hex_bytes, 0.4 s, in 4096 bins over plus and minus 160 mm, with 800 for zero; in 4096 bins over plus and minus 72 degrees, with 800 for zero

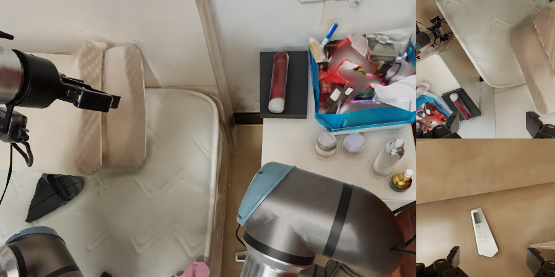R -32 1181 207, -33 94 4, 26 5 96, 88. L -285 446 351, 27 87 41, -86 2 51, 87. Camera 1356, -17 87 47, 98 19 0

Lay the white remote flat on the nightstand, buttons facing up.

7297B2AFB83084D6FD00080080080080080080000B
